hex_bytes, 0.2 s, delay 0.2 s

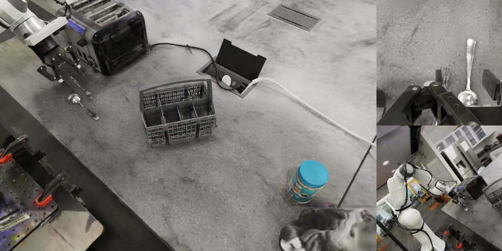R -390 650 693, 55 78 -31, -54 4 -84, 56. Camera 750, 0 80 60, 100 0 0

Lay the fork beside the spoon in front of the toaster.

8C87A486283287C7E45CE
